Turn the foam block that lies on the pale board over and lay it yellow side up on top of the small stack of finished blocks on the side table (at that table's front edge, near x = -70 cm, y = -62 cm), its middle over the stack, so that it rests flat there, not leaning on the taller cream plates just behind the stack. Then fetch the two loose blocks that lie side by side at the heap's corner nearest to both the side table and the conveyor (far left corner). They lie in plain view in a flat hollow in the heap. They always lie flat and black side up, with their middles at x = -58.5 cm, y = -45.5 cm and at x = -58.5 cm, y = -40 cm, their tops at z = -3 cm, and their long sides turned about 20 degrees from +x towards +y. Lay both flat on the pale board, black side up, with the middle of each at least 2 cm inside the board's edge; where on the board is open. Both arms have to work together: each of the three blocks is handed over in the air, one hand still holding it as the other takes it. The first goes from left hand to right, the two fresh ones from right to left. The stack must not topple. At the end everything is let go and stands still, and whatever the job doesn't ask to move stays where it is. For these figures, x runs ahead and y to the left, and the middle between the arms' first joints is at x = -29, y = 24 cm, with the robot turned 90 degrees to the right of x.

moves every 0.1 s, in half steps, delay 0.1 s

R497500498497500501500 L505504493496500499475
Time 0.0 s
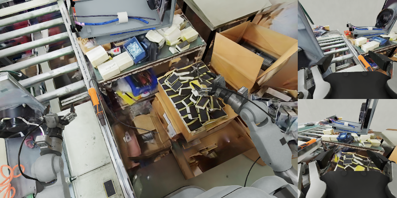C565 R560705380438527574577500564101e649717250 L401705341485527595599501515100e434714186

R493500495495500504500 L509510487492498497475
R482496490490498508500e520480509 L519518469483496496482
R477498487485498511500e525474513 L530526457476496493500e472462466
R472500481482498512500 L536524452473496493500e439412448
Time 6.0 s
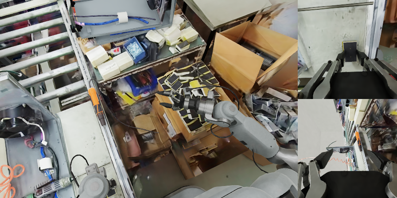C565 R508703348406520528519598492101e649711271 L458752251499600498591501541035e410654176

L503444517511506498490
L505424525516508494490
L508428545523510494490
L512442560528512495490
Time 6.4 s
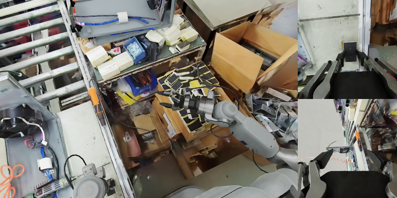C565 R508703348406520528519598492101e649711271 L459742254503600505593495537035e412653171

L519460564526512494490
L518472569525512493490
L520478570525512493490
L518480569523512494490
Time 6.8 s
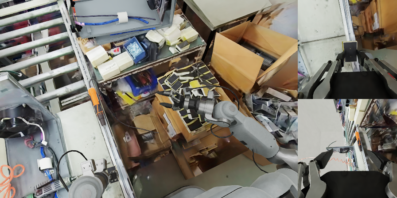C565 R508703348406520528519598492101e649711271 L463734267510597523595484527035e413653168

L520480565522512493490
L521480568523512492490
L518480569525512493490
L519482567525512493490
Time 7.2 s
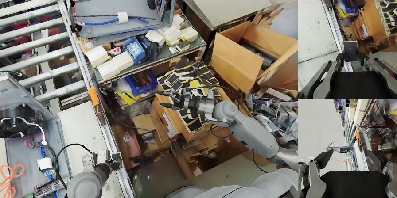C565 R508703348406520528519598492101e649711271 L467730281517591539596475515035e412653171

L520482565523512492490
L520482565522512493490
L519482567522512493490
L521482568523512492490
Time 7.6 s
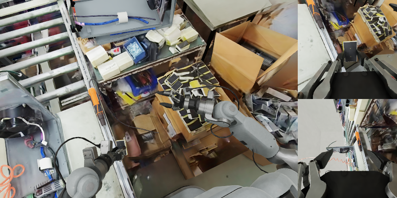C565 R508703348406520528519598492101e649711271 L472726295526581552595469501035e411654175

L518484569523510492490
L519486564523510492490
L523484562525514493490e492496536
L523484562526514491490e492498536
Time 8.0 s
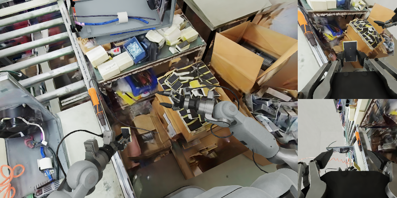C565 R508703348406520528519598492101e649711271 L477722309536569563592464486035e409655181

L524482560528514491490
L526482557531516490490
L530486552531518490490
L527486553531516490490
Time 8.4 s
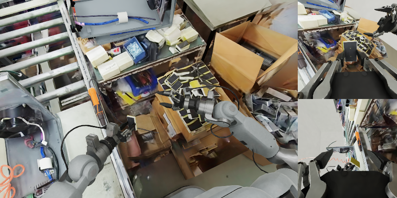C565 R508703348406520528519598492101e649711271 L484716323551548572586463464035e408657190

L527486553531516490490
L528486554531516490490
L527486555532516488490
L527486555532516488490
